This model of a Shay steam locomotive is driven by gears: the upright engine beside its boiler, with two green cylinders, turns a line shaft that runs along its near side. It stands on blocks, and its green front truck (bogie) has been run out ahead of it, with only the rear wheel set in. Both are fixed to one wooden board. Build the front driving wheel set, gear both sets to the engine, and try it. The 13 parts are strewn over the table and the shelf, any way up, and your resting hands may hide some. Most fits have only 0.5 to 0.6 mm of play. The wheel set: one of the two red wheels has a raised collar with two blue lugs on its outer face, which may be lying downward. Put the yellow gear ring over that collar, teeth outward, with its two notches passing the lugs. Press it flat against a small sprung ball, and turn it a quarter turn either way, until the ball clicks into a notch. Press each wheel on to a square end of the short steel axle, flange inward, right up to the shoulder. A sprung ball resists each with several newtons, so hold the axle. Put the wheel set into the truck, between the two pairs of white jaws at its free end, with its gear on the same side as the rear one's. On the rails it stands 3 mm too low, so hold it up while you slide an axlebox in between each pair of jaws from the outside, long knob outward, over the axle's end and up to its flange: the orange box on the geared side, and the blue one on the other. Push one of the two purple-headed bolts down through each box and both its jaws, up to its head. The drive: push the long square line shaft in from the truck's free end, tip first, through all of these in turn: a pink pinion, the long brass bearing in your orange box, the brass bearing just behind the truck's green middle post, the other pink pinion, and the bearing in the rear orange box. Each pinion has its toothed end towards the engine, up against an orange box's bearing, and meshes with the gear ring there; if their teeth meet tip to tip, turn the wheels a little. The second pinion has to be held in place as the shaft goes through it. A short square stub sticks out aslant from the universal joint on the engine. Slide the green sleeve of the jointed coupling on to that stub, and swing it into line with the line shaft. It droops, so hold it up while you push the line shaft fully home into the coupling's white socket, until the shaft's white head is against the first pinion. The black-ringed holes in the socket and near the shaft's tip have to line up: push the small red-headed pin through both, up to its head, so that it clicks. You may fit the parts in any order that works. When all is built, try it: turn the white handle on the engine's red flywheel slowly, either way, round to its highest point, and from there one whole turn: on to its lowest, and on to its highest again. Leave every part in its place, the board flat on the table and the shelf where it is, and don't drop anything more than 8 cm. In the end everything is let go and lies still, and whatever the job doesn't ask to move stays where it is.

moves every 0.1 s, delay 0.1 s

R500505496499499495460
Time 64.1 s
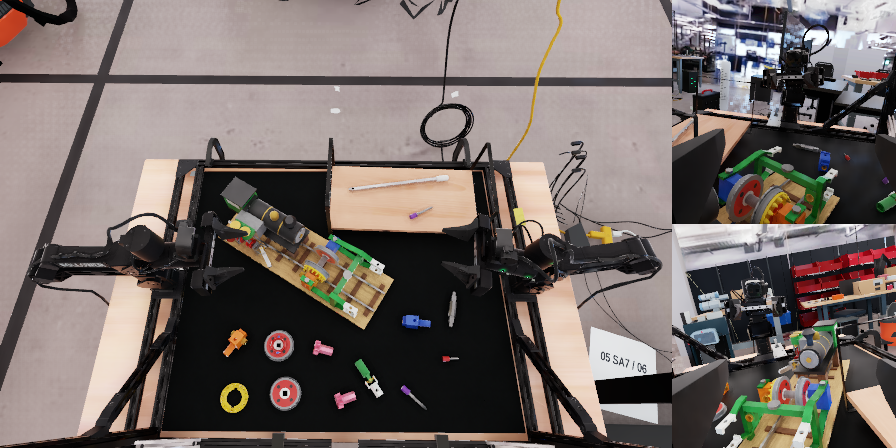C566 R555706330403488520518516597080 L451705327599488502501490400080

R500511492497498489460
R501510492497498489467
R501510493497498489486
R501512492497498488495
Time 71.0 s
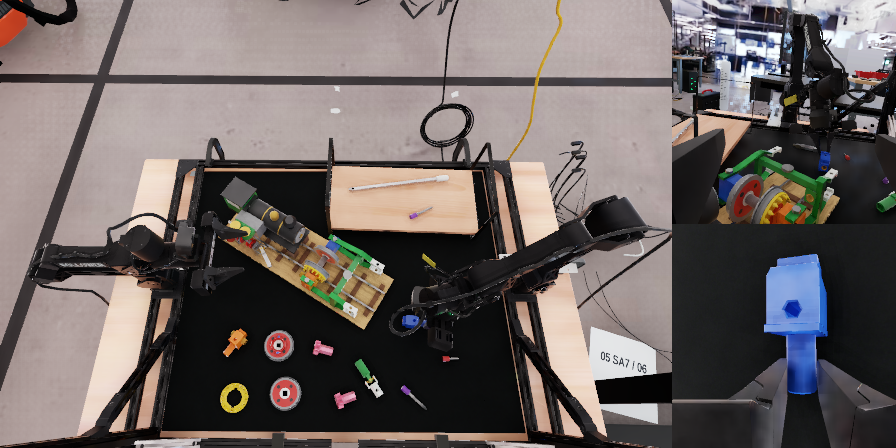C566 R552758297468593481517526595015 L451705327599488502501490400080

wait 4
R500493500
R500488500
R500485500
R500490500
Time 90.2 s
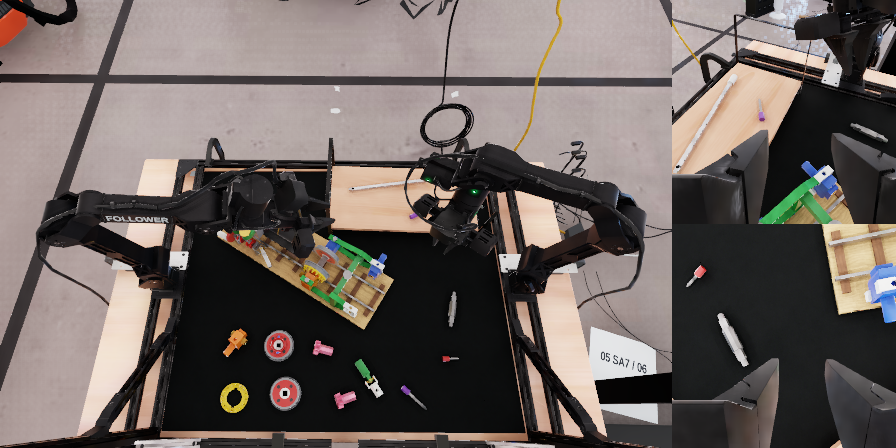C566 R556714330478590463424509565024 L499693343589540523528492404032

R507494497 L513506504500499503500
R507494497500501501500 L513506505500499503500
R506495498 L512505504
R503497499 L511506504500499502500
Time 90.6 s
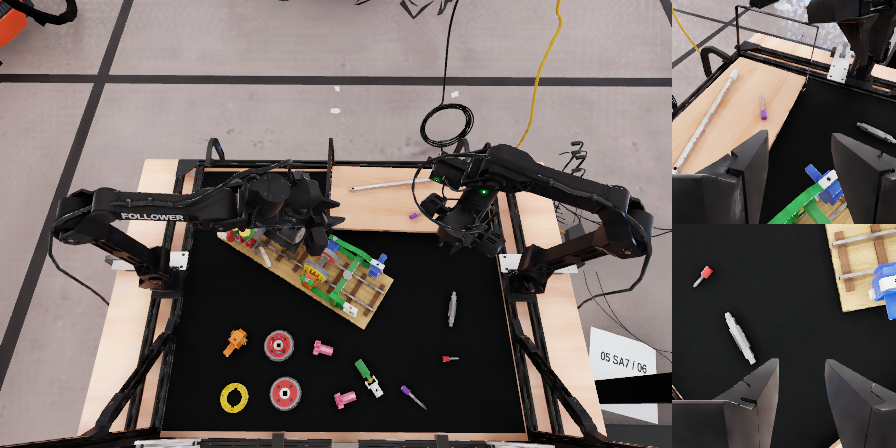C566 R559712329476590464425507566024 L504695345587544524530492405032

L512508504499498502500
L512508505499498503500
L512508505499499503500
L512508505500499502500
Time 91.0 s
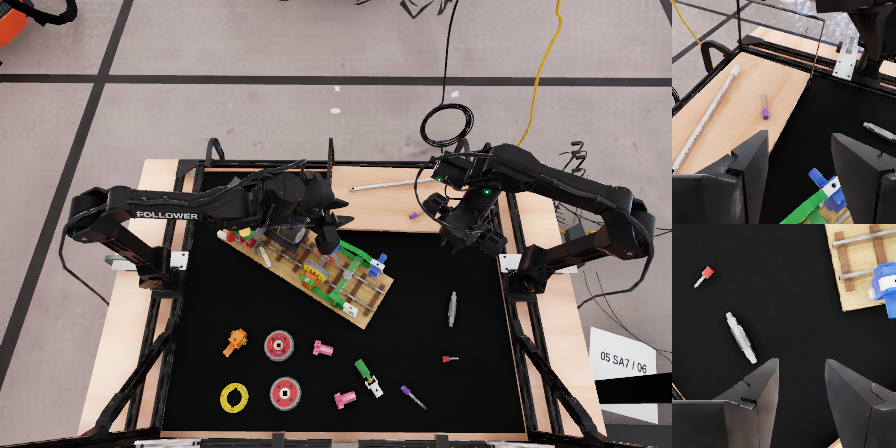C566 R559712329477590464425507566024 L508698347585547525532492405032

L513509505500499502500
L513508505500498503500
L511506504
L509508503499499502500
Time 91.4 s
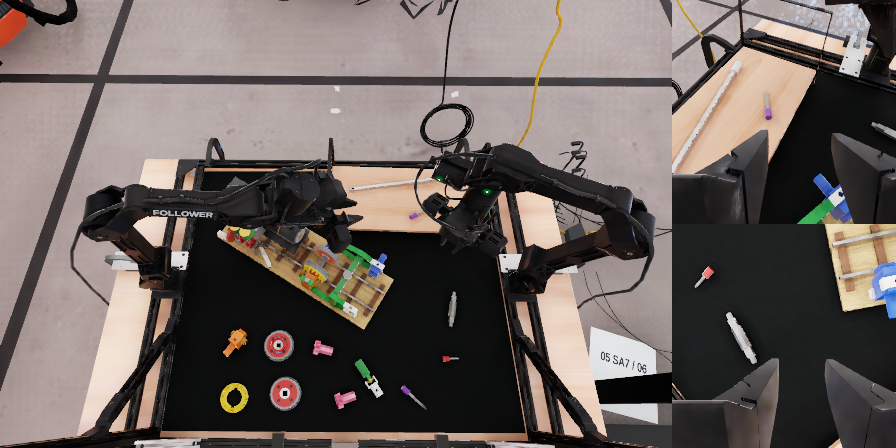C566 R559711329477590464425507566024 L512701348583549526533493406032

L510509504499499502500
L511511505500499503500
L511510505500499503500
L511510505
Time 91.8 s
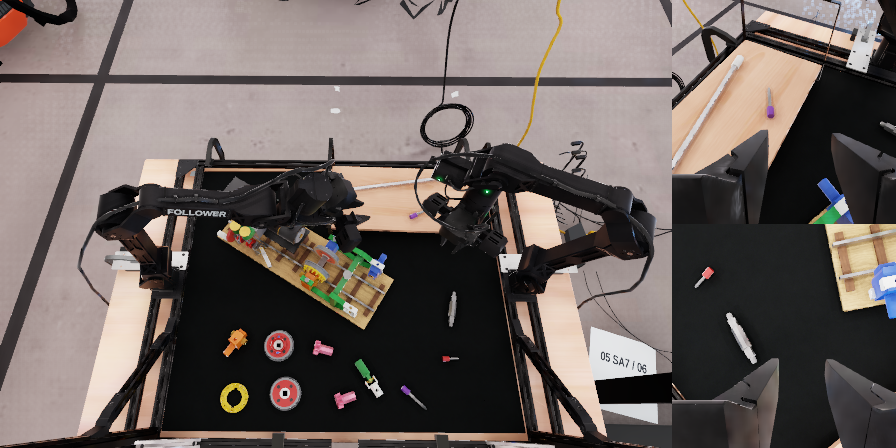C566 R559711329477590463425507566024 L517705350581552527535494406032

L511510505499499502500
L511510504500499502500
L509508504500499502500
L509509503500499502500
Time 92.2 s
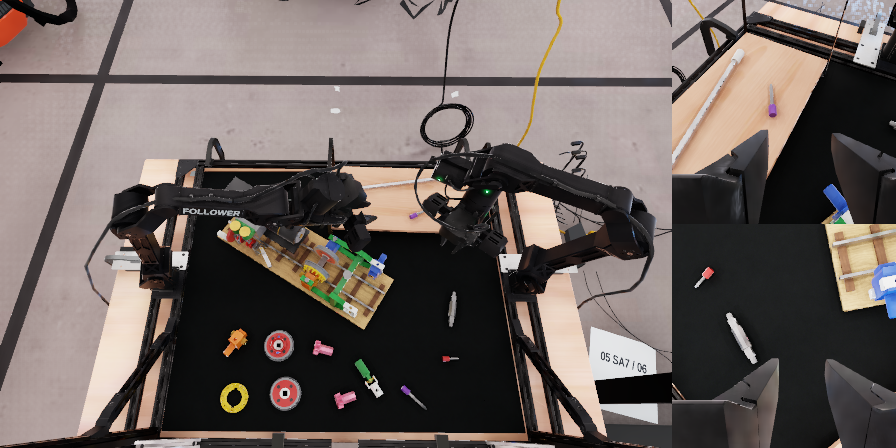C566 R559711329477590463425507566024 L521708352579554528536495407032

L509510504499498502500
L509512504
L509511505499499502500
L509511505500499503500
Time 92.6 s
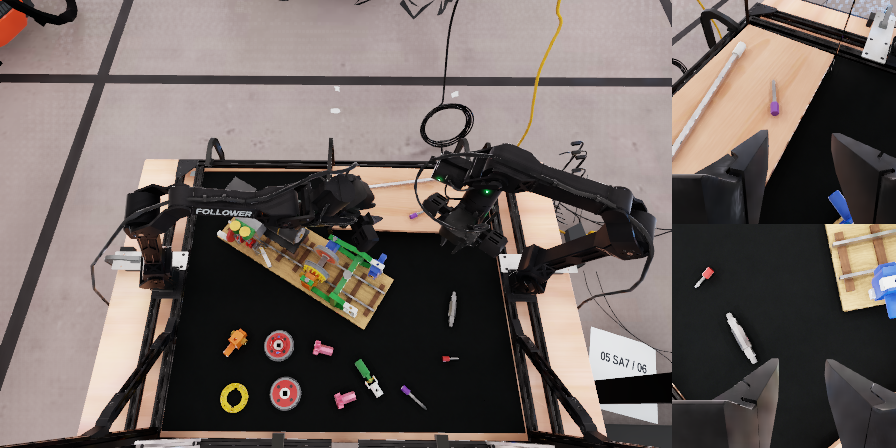C566 R559711329477590463425507566024 L524712353577557529538495408032

L509511505
L509513504500499502500
L508511503499499502500
L508510503499499502500
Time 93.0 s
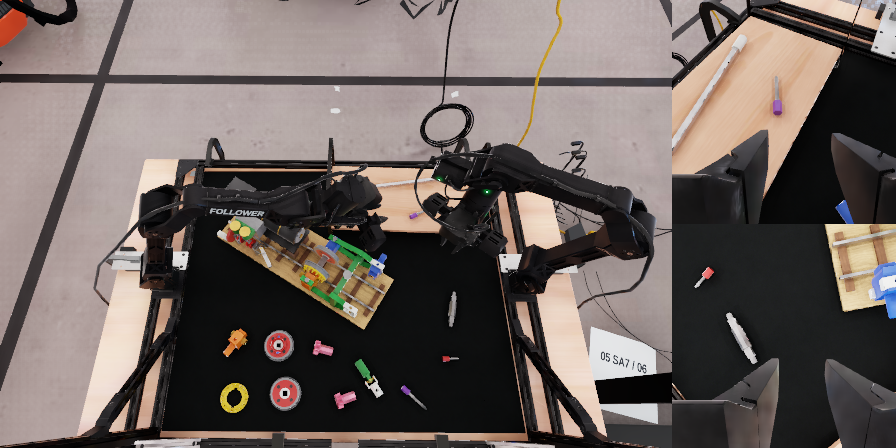C566 R559711329477590463425507566024 L528717355575559530539496408032

L507511505500499502500
L508513505500499502500
L508513504500499502500
L508512504500499502500
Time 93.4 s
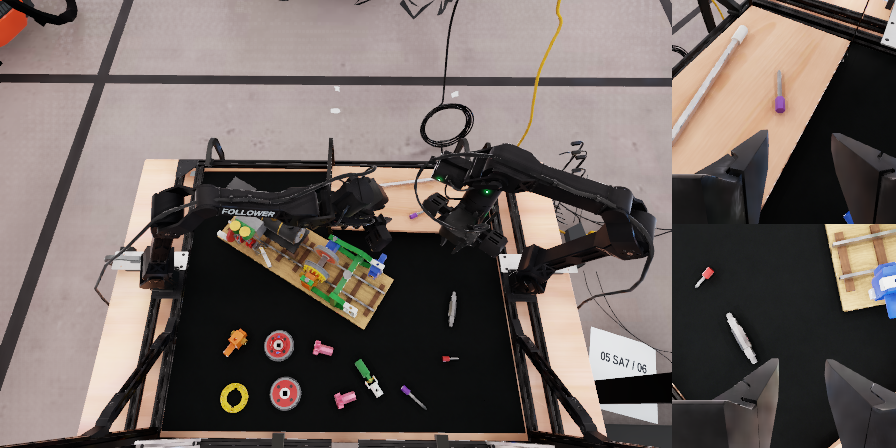C566 R559711329477590463425507566024 L531722357573561530541497409032

L507513504500499503500
L507513504
L506512504499499502500
L506512504
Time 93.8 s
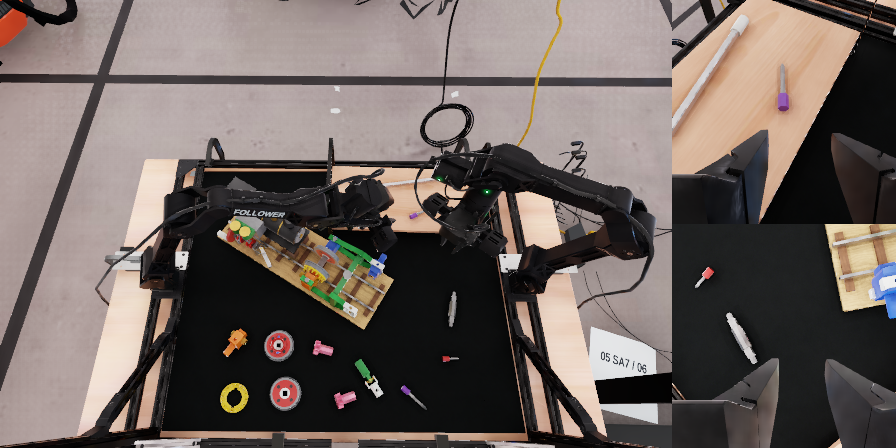C566 R559711329477590463425507566024 L533727359571564531542498409032

L506511504500499502500
L506514503
L506514503500499502500
L506513504499499502500
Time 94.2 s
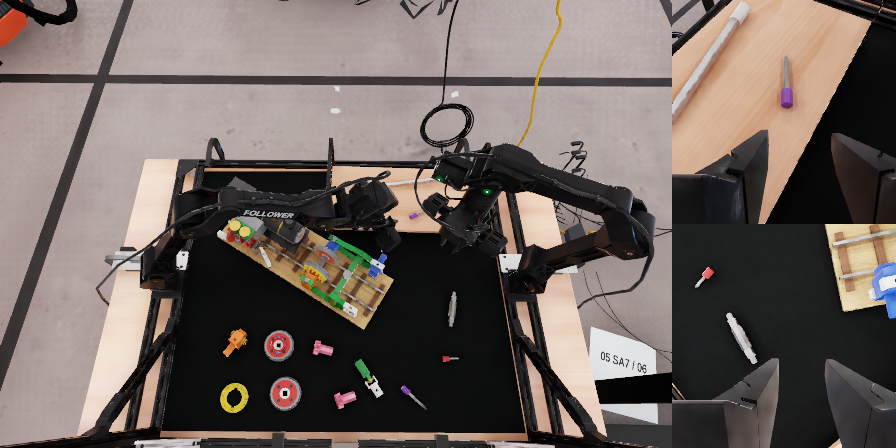C566 R559711329477590463425507566024 L535732360569565532543499410032

L505511504500499502500
L504510503
L504510502500499502500
L504508503
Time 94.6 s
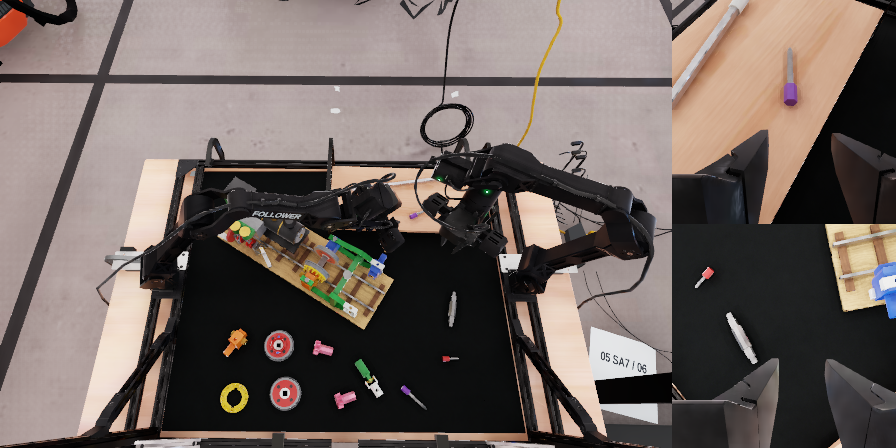C566 R559711329477590463425507566024 L537736361567567532544500410032

L503505501
L503505501
L503505502
L505504502
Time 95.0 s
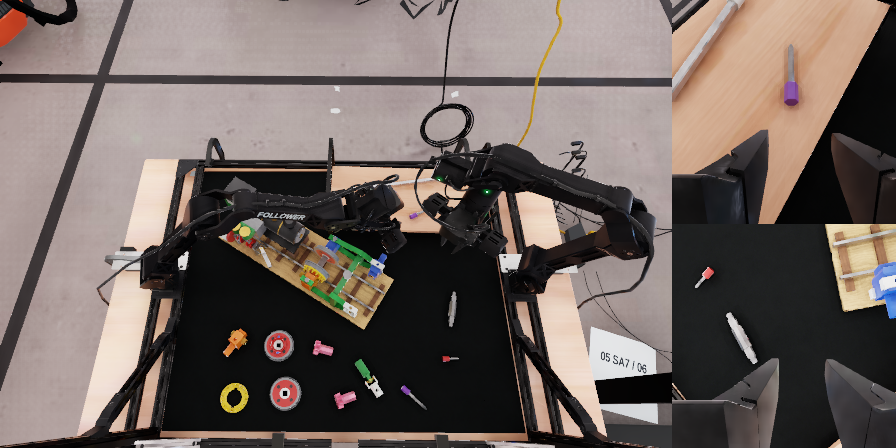C566 R559711329477590463425507566024 L538738362566568533544500410032

L504505502
L503505502
L503504501
L503503502499499500500
